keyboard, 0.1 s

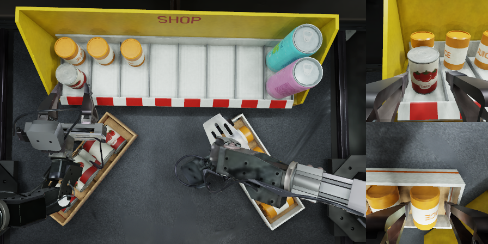R 143 672 -11, 22 97 13, -56 1 83, 51. L -215 581 100, 2 25 97, 100 1 -3, 48. Camera 708, 3 100 5, 100 -3 0

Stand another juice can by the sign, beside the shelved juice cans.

R> s1 x23 L> a2 r4 s15 k3 q4 x1
